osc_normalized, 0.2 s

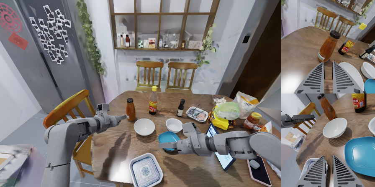R 415 -91 98, 38 67 -63, 46 -73 -50, 23. L 592 142 133, 74 -39 -55, -19 -91 38, 26. Base. Camera 51 27 671, 84 0 -55, 0 -100 0

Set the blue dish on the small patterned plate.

[-0.005, -0.003, 0.005, 0.000, 0.000, 0.000, 0.61, 0.000, 0.000, 0.000, 0.000, 0.000, 0.000, 0.57, 0.000, 0.000, 0.000]
